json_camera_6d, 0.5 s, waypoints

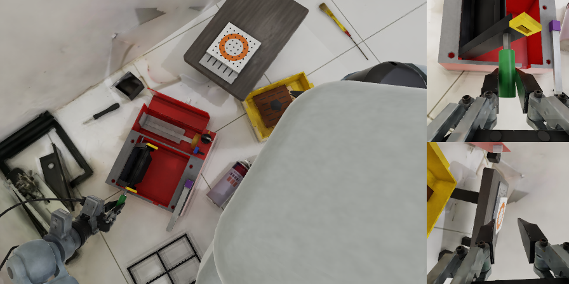R 242 -143 1019, -87 -36 33, -31 -11 -94, 28. L -273 181 1001, 39 -27 88, 90 32 -30, 19. Camera 1200, 0 -20 -98
{"right": {"position": [0.242, -0.143, 1.019], "rotation": [-0.375, 0.927, 0.016, -0.315, -0.111, -0.943], "gripper": 0.028}, "left": {"position": [-0.273, 0.181, 1.001], "rotation": [0.199, -0.907, -0.372, 0.898, 0.321, -0.301], "gripper": 0.019}}

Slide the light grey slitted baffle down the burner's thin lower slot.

{"right": {"position": [0.059, -0.222, 1.035], "rotation": [-0.405, 0.913, 0.051, -0.723, -0.286, -0.629], "gripper": 0.028}, "left": {"position": [-0.273, 0.181, 1.001], "rotation": [0.199, -0.907, -0.372, 0.898, 0.321, -0.301], "gripper": 0.000}}
